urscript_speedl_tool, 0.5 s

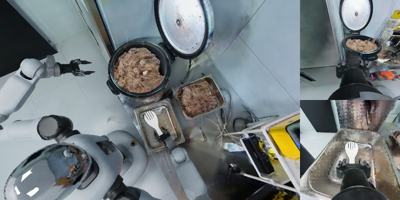R 60 1188 110, -36 72 59, 85 0 52, 54. L -348 906 455, 76 56 34, 42 -2 -91, 64. Camera 1219, 0 96 27, 100 0 0

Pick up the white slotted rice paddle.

speedl(in_tool([-0.014, -0.002, 0.015, 0.00, 0.00, 0.00]), a=5) # right
rq_move(120) # right
speedl(in_tool([0.034, 0.029, 0.022, -0.03, -0.01, 0.03]), a=5) # left
rq_move(142) # left
